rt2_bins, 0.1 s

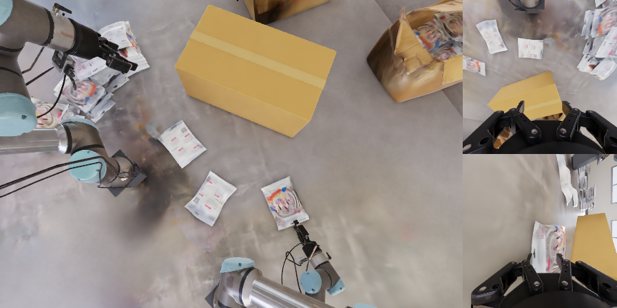R 436 -424 41, 30 74 -60, 23 55 80, 60. L 372 441 613, 46 -1 -89, 1 100 -1, 87. Camera 307 -76 1165, 14 14 -98, 70 -71 0

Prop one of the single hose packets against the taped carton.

0 129 131 128 127 128 128 79 128 128 128 128 128 128 0
